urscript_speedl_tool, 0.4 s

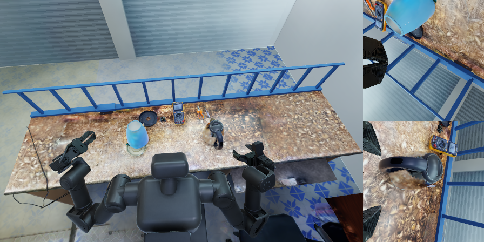R 360 1059 458, -30 61 73, 93 0 38, 83. L -504 943 495, 20 47 86, -56 -67 49, 0. Camera 1292, 0 85 52, 100 0 0

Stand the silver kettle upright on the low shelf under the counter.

speedl(in_tool([0.001, -0.030, 0.053, -0.01, -0.01, 0.02]), a=5) # right
rq_move(54) # right
speedl(in_tool([0.000, 0.000, 0.000, 0.00, 0.00, 0.00]), a=5) # left
rq_move(255) # left
